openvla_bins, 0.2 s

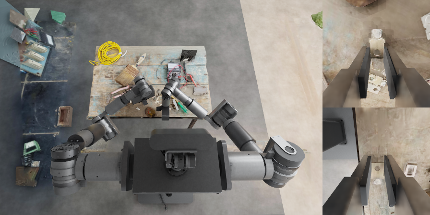R 24 35 1245, -1 35 94, 0 -94 35, 12. L -118 -38 1272, -1 35 94, -91 38 -15, 12. Camera 1203, 1 -35 -94

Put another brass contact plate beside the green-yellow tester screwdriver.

131 122 118 128 128 130 30 128 128 128 128 128 128 32
